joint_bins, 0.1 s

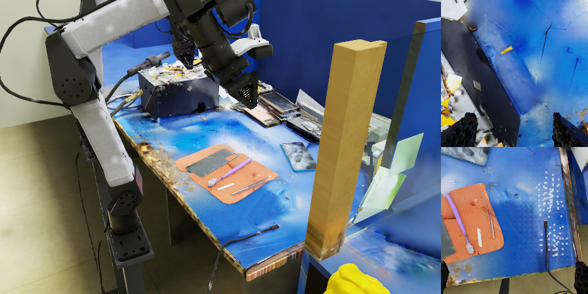R joints -14 76 100 -84 -6 -11, 273 -279 308, 49 -1 -87, -3 -100 0, 94. L joints -5 96 104 -84 -2 20, 338 213 233, 24 2 -97, -41 -90 -12, 57. Camera -76 -936 606, 36 79 -50, 91 -42 0

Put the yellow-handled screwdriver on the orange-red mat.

128 128 128 128 128 128 255 124 144 132 129 119 148 125
